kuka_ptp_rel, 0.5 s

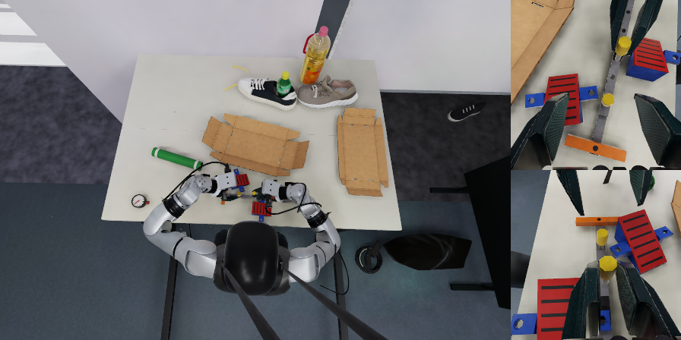R joints -28 -39 22 -20 23 37 57, 240 2 72, 4 88 -47, 100 -4 0, 13. L joints -40 67 -28 -27 -42 49 -50, 250 75 88, 14 -69 -71, -98 -21 1, 59. Camera 14 4 1000, 33 0 -95, 6 -100 2

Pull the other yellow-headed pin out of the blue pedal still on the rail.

R: PTP_REL {A1 -1.13, A2 2.28, A3 2.23, A4 1.17, A5 -0.92, A6 0.15, A7 -1.33}
R: GRIP(0.0)
L: PTP_REL {A1 1.75, A2 0.16, A3 0.18, A4 7.34, A5 2.53, A6 -4.44, A7 -1.16}
L: GRIP(60.3)
